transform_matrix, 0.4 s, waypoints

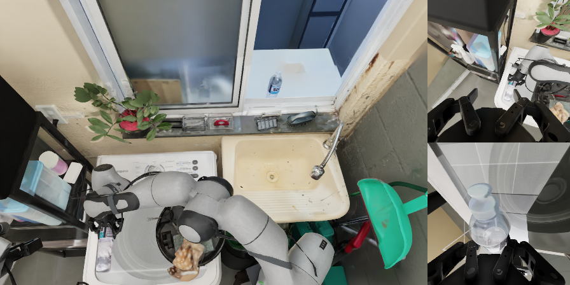R 407 275 196, -50 32 -81, -33 -93 -16, 61. L 348 390 591, 46 0 -89, 0 -100 0, 88. Camera 51 -84 1406, 45 -17 -88, -35 -93 0
right matrix: 0.803 -0.331 -0.496 0.407 -0.186 -0.930 0.318 0.275 -0.566 -0.163 -0.808 0.196; gripper: 0.061
left matrix: 0.890 0.001 0.457 0.348 0.002 -1.000 -0.001 0.390 0.457 0.001 -0.890 0.591; gripper: 0.088

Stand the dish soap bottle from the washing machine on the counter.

right matrix: 0.822 -0.315 -0.475 0.411 -0.175 -0.933 0.315 0.273 -0.542 -0.176 -0.822 0.193; gripper: 0.018
